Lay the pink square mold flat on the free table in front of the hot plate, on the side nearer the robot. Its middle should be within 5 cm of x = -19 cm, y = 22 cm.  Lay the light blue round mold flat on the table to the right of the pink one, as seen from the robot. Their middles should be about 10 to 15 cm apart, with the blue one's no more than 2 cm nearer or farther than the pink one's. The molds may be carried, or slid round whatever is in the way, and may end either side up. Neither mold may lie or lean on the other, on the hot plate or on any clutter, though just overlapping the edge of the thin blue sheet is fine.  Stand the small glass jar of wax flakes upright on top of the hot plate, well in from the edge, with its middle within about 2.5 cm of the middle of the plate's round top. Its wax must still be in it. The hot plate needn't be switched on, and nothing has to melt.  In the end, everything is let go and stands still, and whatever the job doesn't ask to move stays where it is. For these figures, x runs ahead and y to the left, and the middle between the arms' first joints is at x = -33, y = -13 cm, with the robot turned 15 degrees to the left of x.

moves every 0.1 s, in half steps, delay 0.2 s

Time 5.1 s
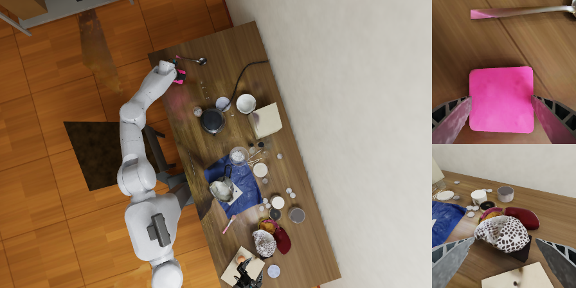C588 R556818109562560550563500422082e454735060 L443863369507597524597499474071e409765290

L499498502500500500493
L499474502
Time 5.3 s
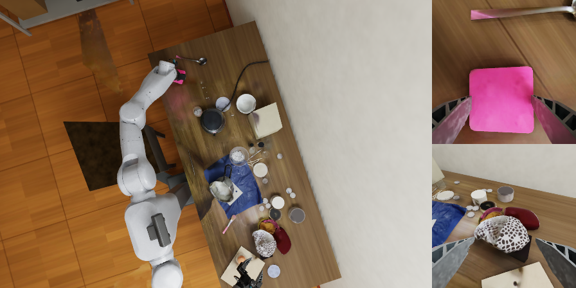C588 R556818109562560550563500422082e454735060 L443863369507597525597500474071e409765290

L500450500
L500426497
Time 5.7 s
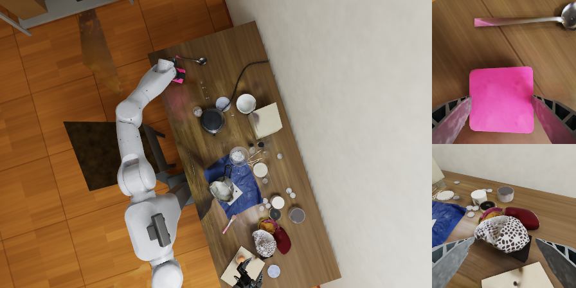C588 R556818109562560550563500422082e454735060 L444854368508597524597498476071e405756291

L494438482502504507490
L482470488503506512490
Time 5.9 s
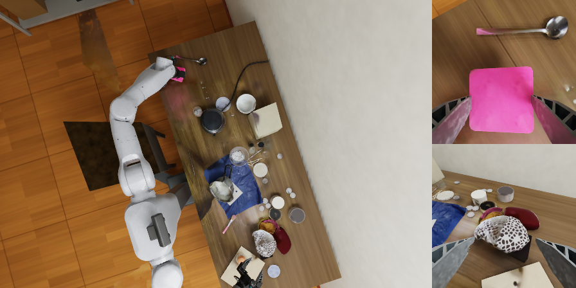C588 R556818109562560550563500422082e454735060 L446845367511596525597494477071e406743293

L480494497501504511490
L494504495
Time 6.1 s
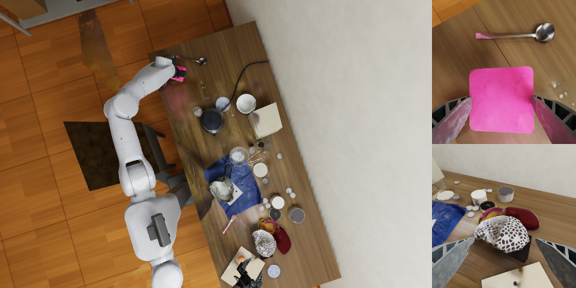C588 R556818109562560550563500422082e454735060 L446842366509596525597497475071e408735294

L500502497
hold
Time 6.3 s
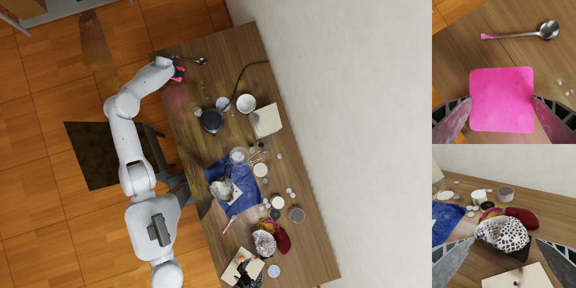C588 R556818109562560550563500422082e454735060 L444841365507597525597500474071e410732294

hold
hold
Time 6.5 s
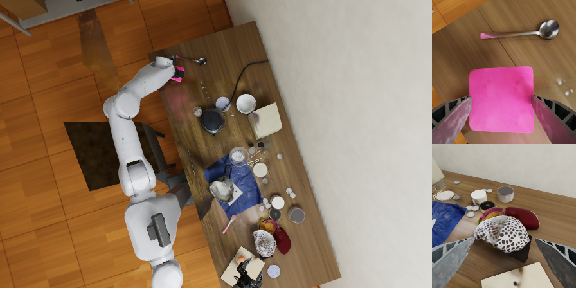C588 R556818109562560550563500422082e454735060 L444842365506597525597500474071e410731294

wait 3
L508490473500504500490
L517478447500508500490
L511476458499508502490
L512482456499508502490
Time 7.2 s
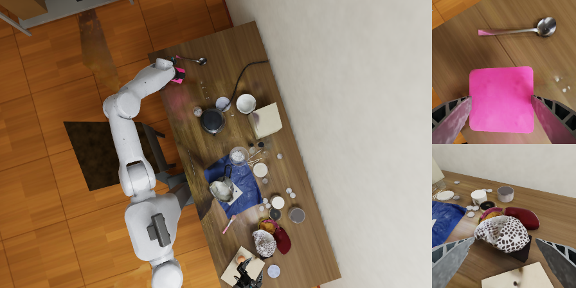C588 R556818109562560550563500422082e454735060 L446840360508597525596500472071e412726294

L518488443500508500490
L524486429500510500490
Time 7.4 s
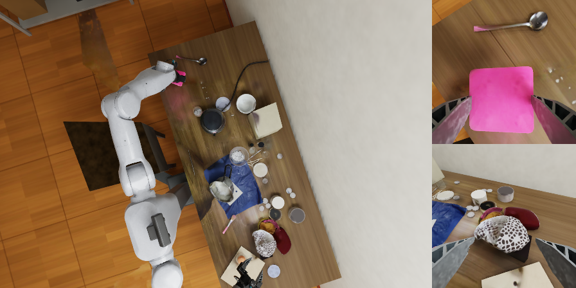C588 R556818109562560550563500422082e454735060 L447838356507597525595500470071e413720293

L516490451500506500490
L516494451498506499490
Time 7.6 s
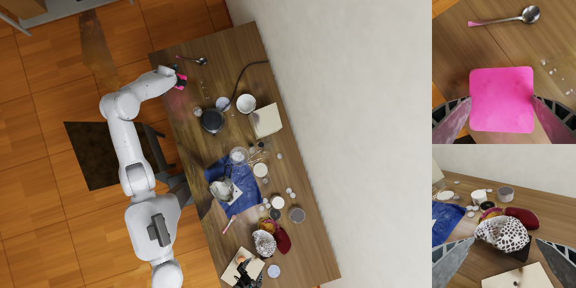C588 R556818109562560550563500422082e454735060 L449837351508597525595500468071e414717292

L519498441500508500490
L524498429500510500490
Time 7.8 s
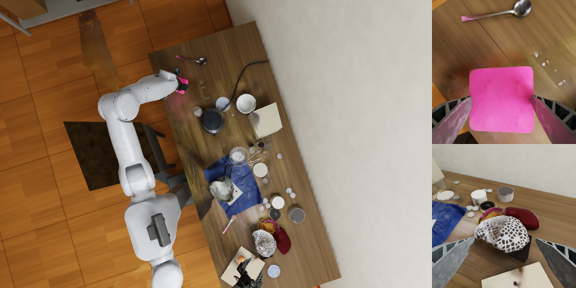C588 R556818109562560550563500422082e454735060 L451836345509596525594500465071e414713290

L517498450498506499490
L514500450497506500490
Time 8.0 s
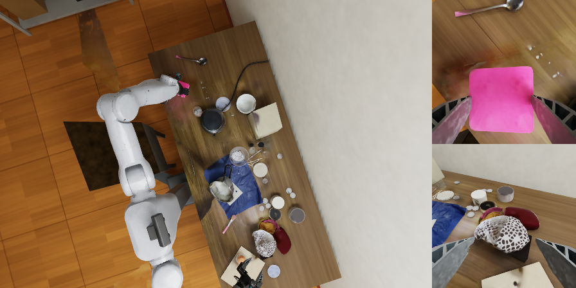C588 R556818109562560550563500422082e454735060 L453836338510596525593500462071e415711289

L519500441500508500490
L525500428500510500490
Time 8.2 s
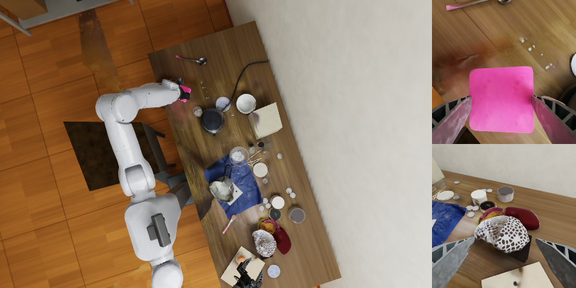C588 R556818109562560550563500422082e454735060 L454836334510597524592500461071e415709289

L517498450500506500490
L519498451498506499490
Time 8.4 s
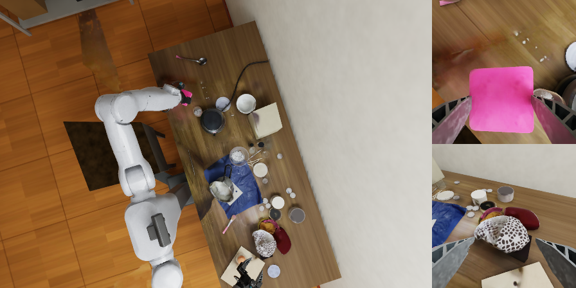C588 R556818109562560550563500422082e454735060 L456837328510597524591500459071e415708288

L522498441500508500490
L525498428498510499490
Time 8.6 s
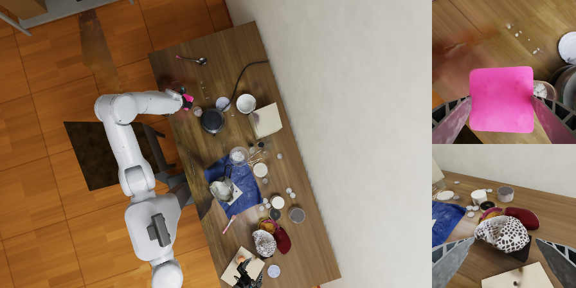C588 R556818109562560550563500422082e454735060 L457837323511597524590500457071e415707288

L519498448498508499490
L519498451500506500490
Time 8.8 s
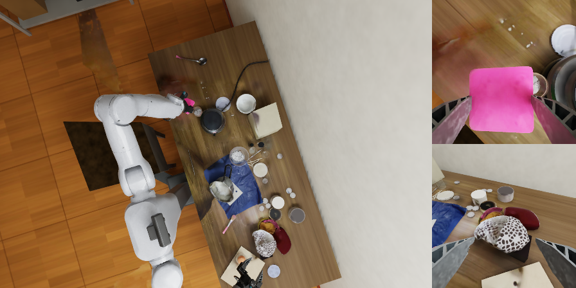C588 R556818109562560550563500422082e454735060 L460836315512597523589500454071e415706287

L522498441500508500490
L526500426498510499490
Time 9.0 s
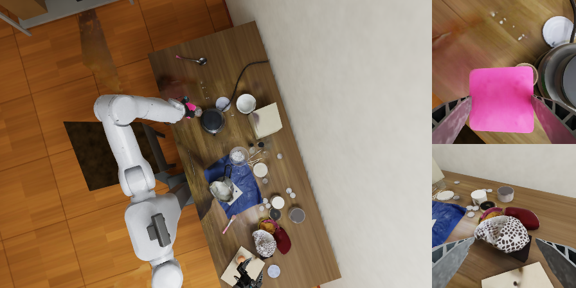C588 R556818109562560550563500422082e454735060 L461836311512597523588500452071e415706287

L519502448498506499490e510500500
L518502445498508499490e512502502
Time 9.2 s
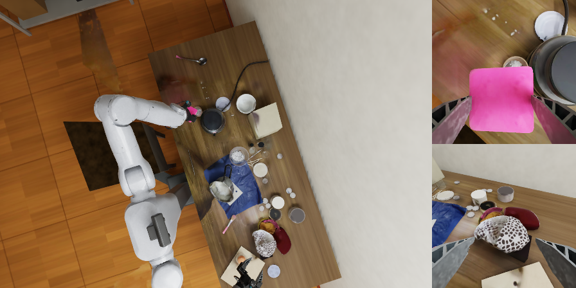C588 R556818109562560550563500422082e454735060 L464836304513596523586501449071e415706287

L519500438500510500490
L522500425497510500490
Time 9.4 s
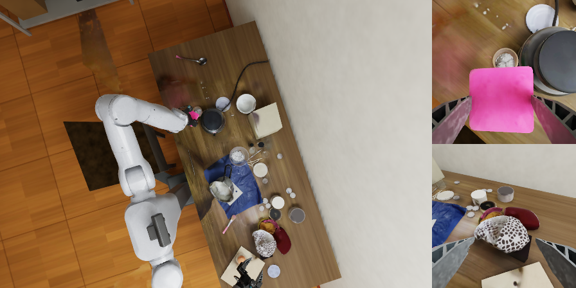C588 R556818109562560550563500422082e454735060 L466836299514596523585501448071e416706287

L517502447497506500490
L517506447498506499490
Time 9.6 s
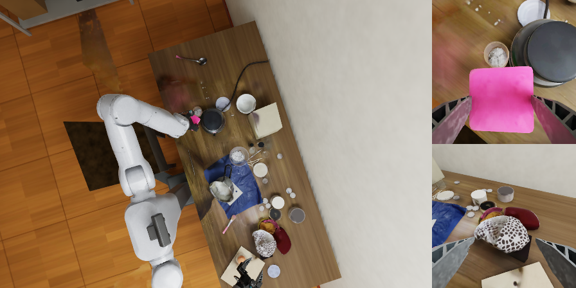C588 R556818109562560550563500422082e454735060 L467836292514596522583501445071e417707288

L520508437498508499490
L523510424496510499490
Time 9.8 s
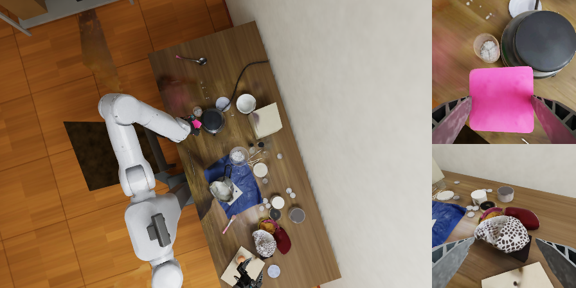C588 R556818109562560550563500422082e454735060 L469836288514596523583501444071e417709289

L517506447498508499490
L512526456498508499490
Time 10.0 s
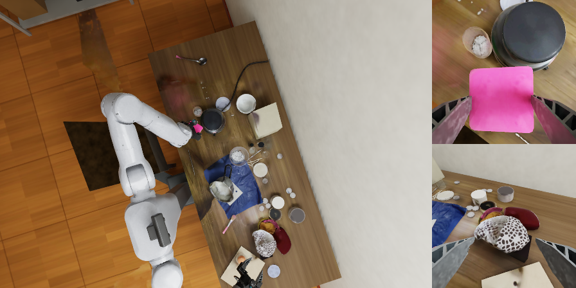C588 R556818109562560550563500422082e454735060 L471837281515596522581501441071e418713291

L514548457498510499490
L509554456496508502490
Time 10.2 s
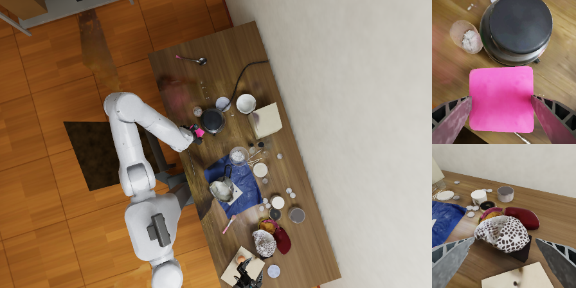C588 R556818109562560550563500422082e454735060 L473839277517596522578501438071e418718293

L501560473496506502490
L500570484497508500490e553540507
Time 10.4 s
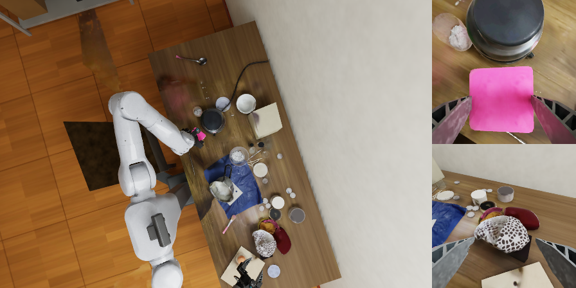C588 R556818109562560550563500422082e454735060 L474844273517596520576500435071e420726295

L495566491499506502490e563526502
L493558492500508503490
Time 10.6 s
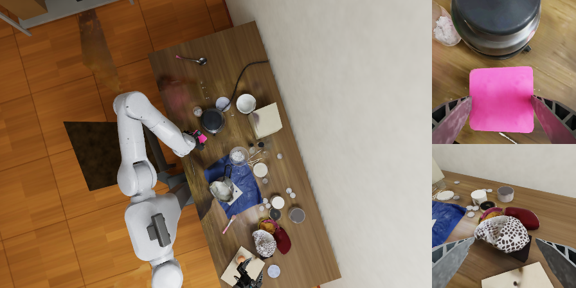C588 R556818109562560550563500422082e454735060 L475849271518596519575499434071e422730295

L498556493500508503490
L498540496
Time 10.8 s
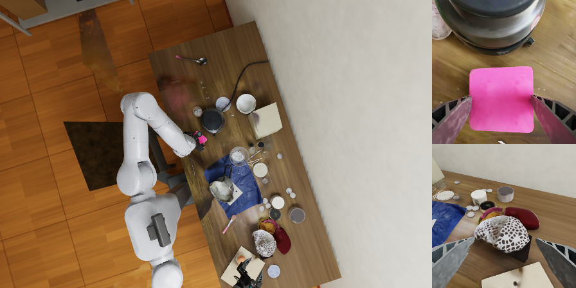C588 R556818109562560550563500422082e454735060 L475856270518597519573499432071e430733296

L497524497
L500512500500500500514
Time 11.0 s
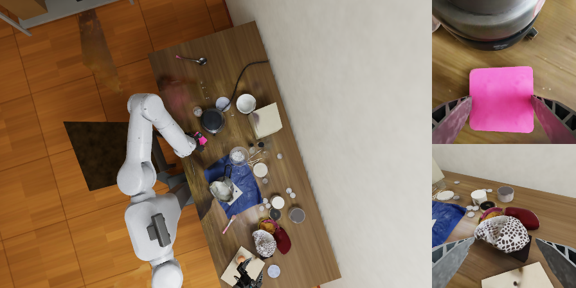C588 R556818109562560550563500422082e454735060 L475861270518597518572500430071e434735295

L502504501500500500512e515494497
L502500501500500500508e512492497
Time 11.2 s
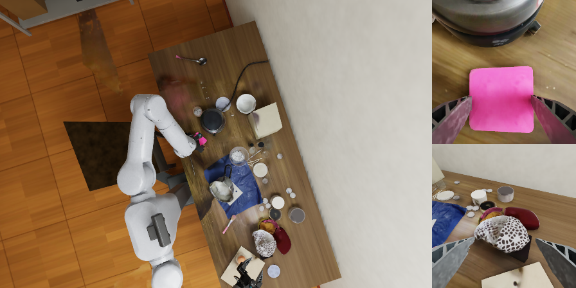C588 R556818109562560550563500422082e454735060 L474862270518597518572500430072e435735295

hold
hold
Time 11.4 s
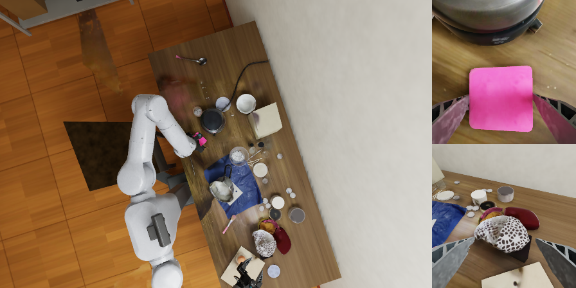C588 R556818109562560550563500422082e454735060 L474862270517597518572500430081e437735295

hold
L503472503
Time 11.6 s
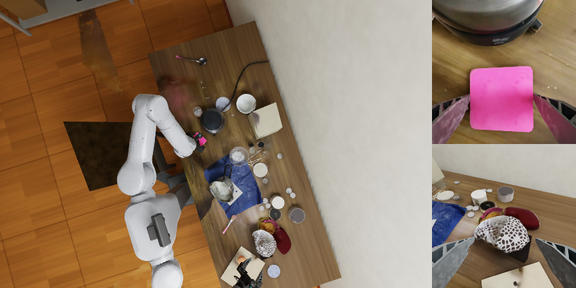C588 R556818109562560550563500422082e454735060 L474862270517597518572500430081e436734295

L502444504
L503416518
L506400533
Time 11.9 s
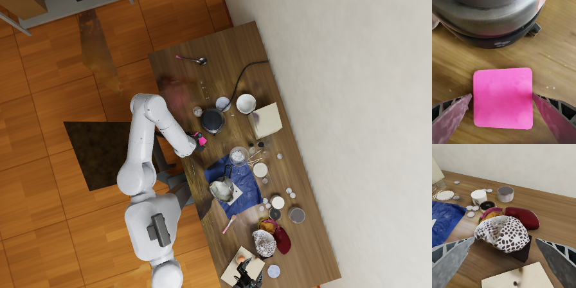C588 R556818109562560550563500422082e454735060 L474857270517597519571501430081e431731295

L513396538499498494500
L514396540501498493500
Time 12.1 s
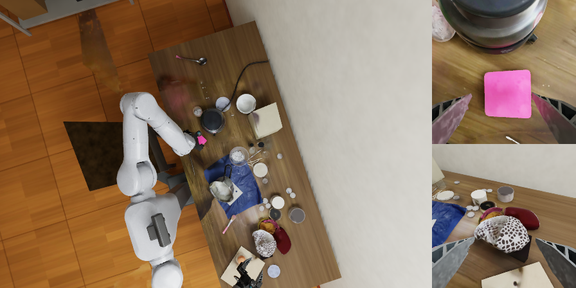C588 R556818109562560550563500422082e454735060 L473848274516597518571502430081e423726295

L512434530
L505476517
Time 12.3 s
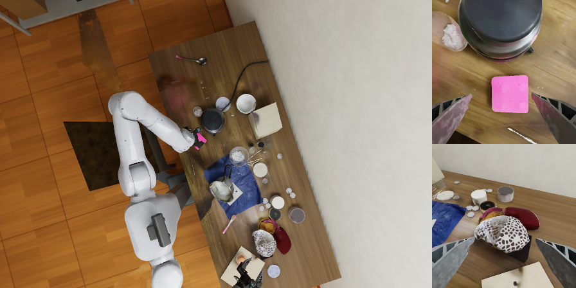C588 R556818109562560550563500422082e454735060 L474838276517597517572499431081e418718292

hold
hold
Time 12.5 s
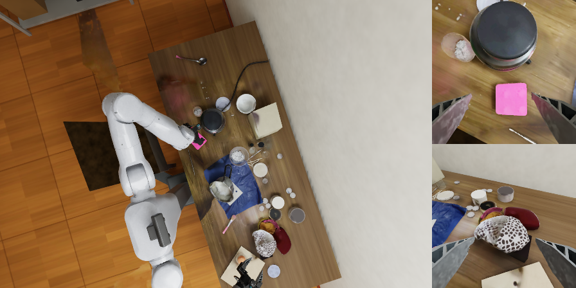C588 R556818109562560550563500422082e454735060 L475835279519596519572500430081e417713291

hold
L498502509499510502500
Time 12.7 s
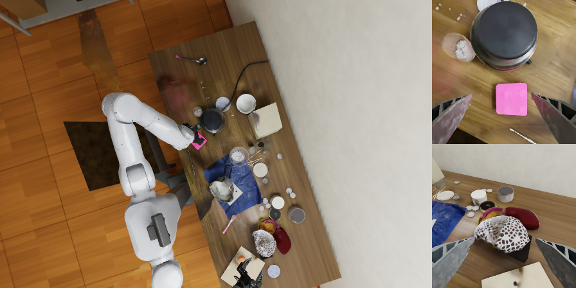C588 R556818109562560550563500422082e454735060 L475835279518596519572500430081e417713291

L497504520499520502500
L495504542503528500500
L492504548503534500500
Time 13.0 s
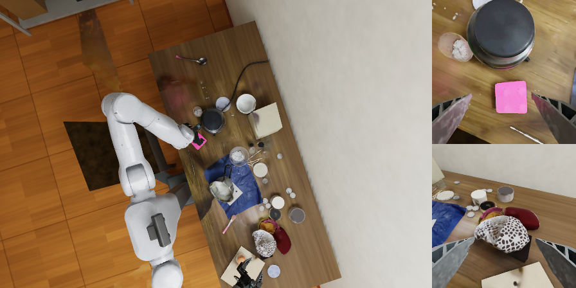C588 R556818109562560550563500422082e454735060 L475835280520597516566499425081e418711290

L490506554502534501500
L492506555502536501500
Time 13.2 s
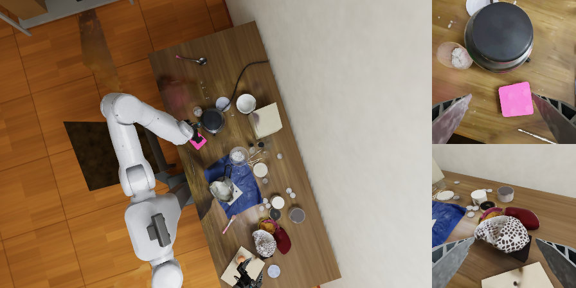C588 R556818109562560550563500422082e454735060 L475836282522597514558499419081e418709289

L489506555503536503500
L487508554503536503500
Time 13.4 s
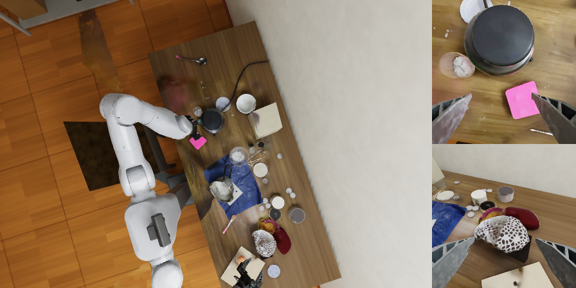C588 R556818109562560550563500422082e454735060 L474836288524597510542498409081e420706288

L489508552502536501500
L489508552502534501500
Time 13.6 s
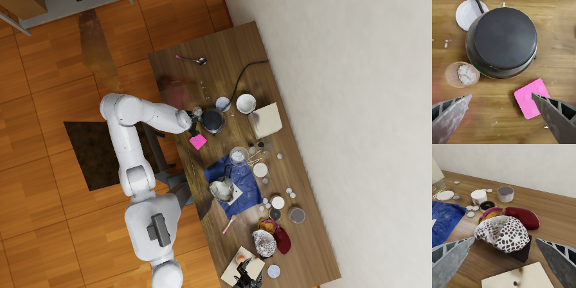C588 R556818109562560550563500422082e454735060 L474837292525597507532499405081e420705287

L490508554502536501500
L491508552502536501500
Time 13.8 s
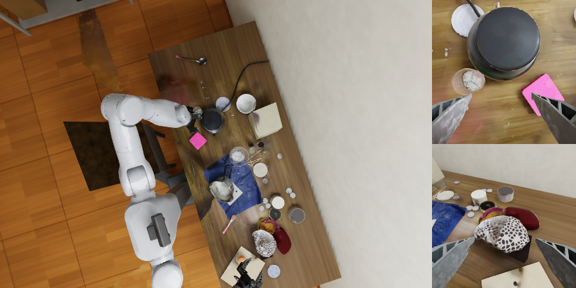C588 R556818109562560550563500422082e454735060 L473838298526597503516499401081e422705287

L491506549503532500500
L494506539503528500500
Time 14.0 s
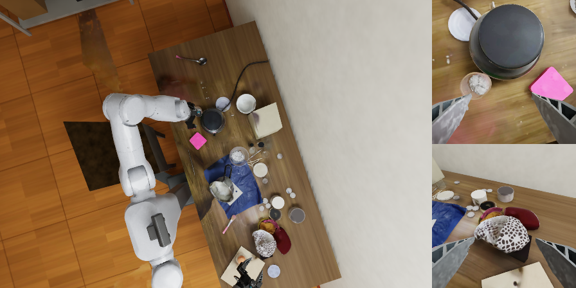C588 R556818109562560550563500422082e454735060 L472838303526597499501499400081e423706288

L493506531502522501500
L496504517500510500500
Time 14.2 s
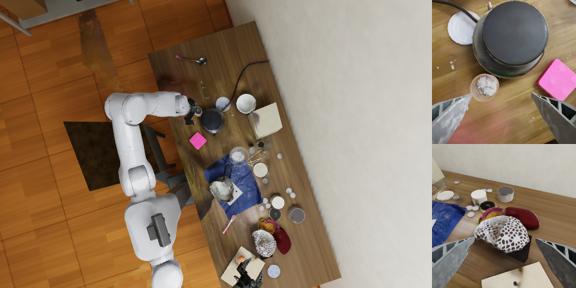C588 R556818109562560550563500422082e454735060 L471839307526597497490500401081e424707288

L497504516500508500500e495512506
L499504514500512500500
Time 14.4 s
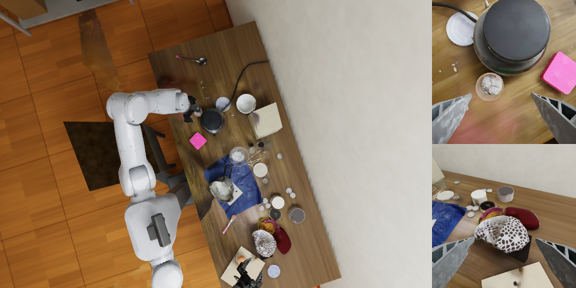C588 R556818109562560550563500422082e454735060 L471839309526597496485500401081e425708289

L500504516500510500500
L499504514500510500500
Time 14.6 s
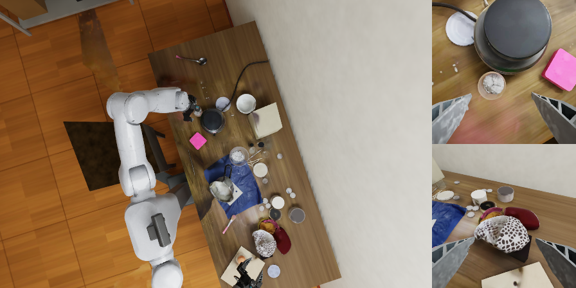C588 R556818109562560550563500422082e454735060 L471839310525597495481500402081e425709289

L497504513500510500500
L498502512500510500500
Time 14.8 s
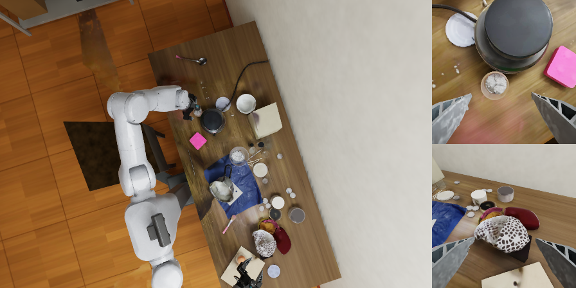C588 R556818109562560550563500422082e454735060 L471840312525597494477500403081e425710290

L498502512500508500500
L498502509
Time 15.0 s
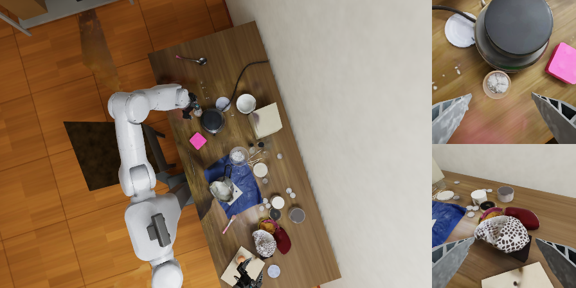C588 R556818109562560550563500422082e454735060 L470840313525597493473500404081e425710290

L499502504
hold
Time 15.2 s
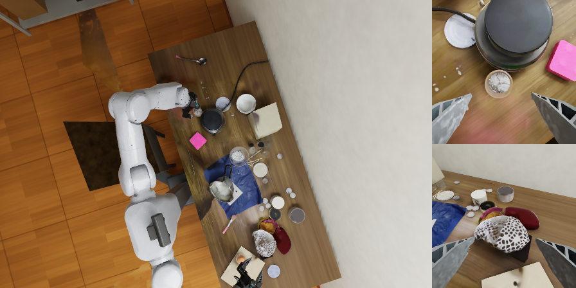C588 R556818109562560550563500422082e454735060 L470840313524597493472500404081e425711290

hold
hold
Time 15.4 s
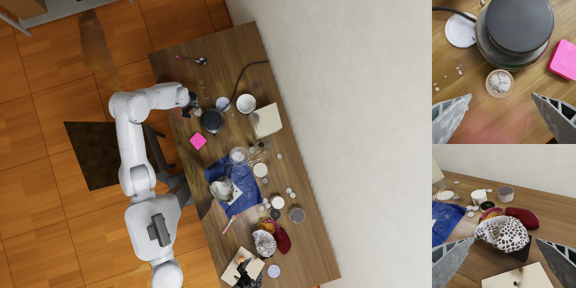C588 R556818109562560550563500422082e454735060 L470840314524597493472500404081e425711290

L504522501500502500494
L512542502500502500494
L511552499
L512554497
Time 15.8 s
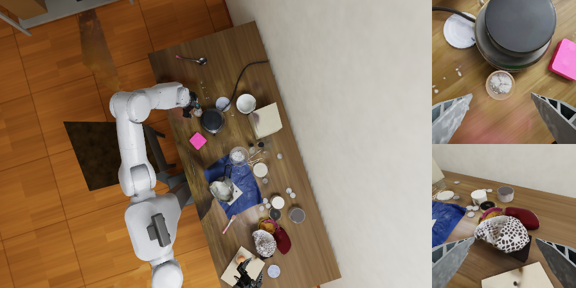C588 R556818109562560550563500422082e454735060 L472844314524597492471500404077e426715292

L511550496
L508546496
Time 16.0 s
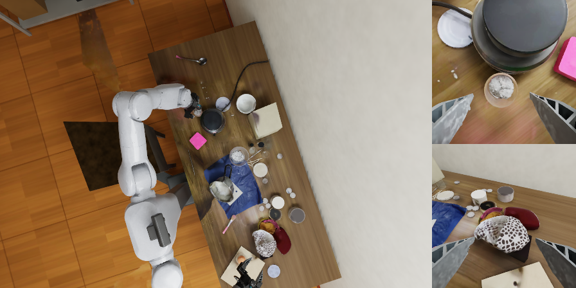C588 R556818109562560550563500422082e454735060 L473849314525597493471500404076e426719293

L507536498
L504528498
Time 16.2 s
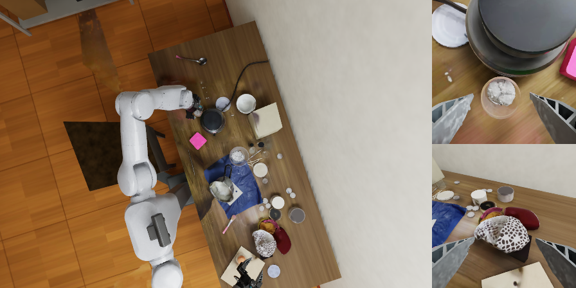C588 R556818109562560550563500422082e454735060 L474852313525597492471500404076e426723294

L500514500500500500460
L497506500500500500460
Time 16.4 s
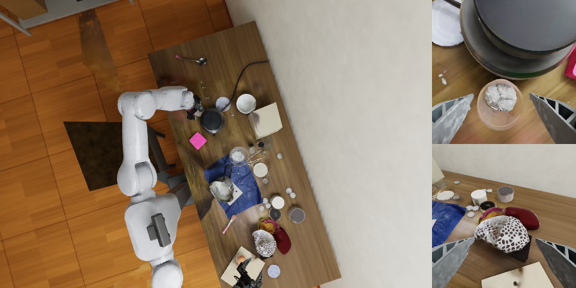C588 R556818109562560550563500422082e454735060 L475856313525597492471500404076e427726295

L499502502500500500474
L499502502500500500483
